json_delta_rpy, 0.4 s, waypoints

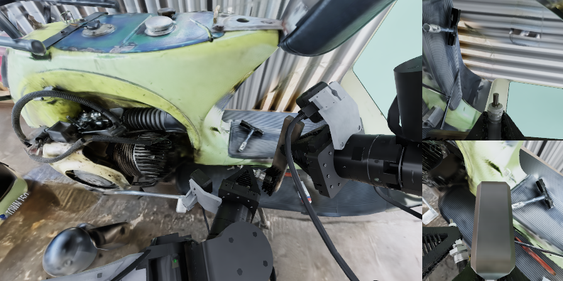R 242 -117 308, 59 44 -67, 62 -79 3, 11. L 237 -57 230, 92 -36 -16, 17 0 98, 11. Camera 70 16 553, 61 1 -79, 1 -100 0

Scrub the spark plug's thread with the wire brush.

{"right": {"position": {"x": -8.4, "y": -3.1, "z": 47.2}, "rotation": {"roll": 5.0, "pitch": -4.9, "yaw": 0.2}, "grip": 0.00}, "left": {"position": {"x": 0.3, "y": 3.6, "z": -9.3}, "rotation": {"roll": 3.1, "pitch": 0.7, "yaw": 0.0}, "grip": 0.00}}
